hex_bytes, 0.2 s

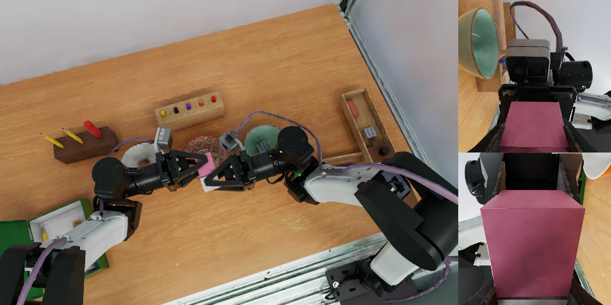R -37 611 130, -95 2 -32, 3 100 0, 36. L -55 612 175, 96 1 29, 0 -100 2, 35. Camera 759, 0 95 31, 100 0 0

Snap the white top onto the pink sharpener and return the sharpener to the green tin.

7F77FE806800800800BB27AD7FC7FE8017F87FDBC7
